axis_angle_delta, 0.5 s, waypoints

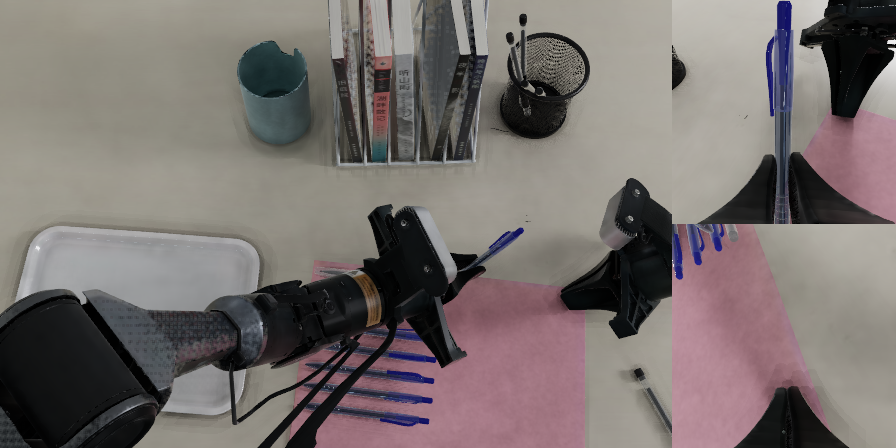R 288 -240 14, -5 70 -72, 80 -40 -45, 0. L 296 -117 73, 40 -79 -47, -91 -41 -9, 7. Camera 3 -4 853, 40 2 -92, 1 -100 -2

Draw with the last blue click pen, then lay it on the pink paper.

right position: -0.1 -0.3 -0.5; rotation: -0.99 -0.03 0.14 1.5
left position: 0.1 -1.8 -2.4; rotation: -0.93 0.36 -0.01 6.3; gripper: 0.0
